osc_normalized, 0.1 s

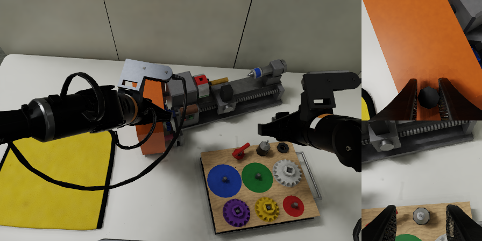R 307 -252 214, 59 13 -80, 15 -99 -5, 38. L 347 56 173, 56 -10 -82, -17 -99 0, 15. Camera 6 -54 708, 51 3 -86, 6 -100 0

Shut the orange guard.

[0.000, 0.003, 0.001, -0.001, 0.001, 0.010, 0.21, -0.004, -0.018, -0.001, 0.000, 0.001, 0.010, 0.78]
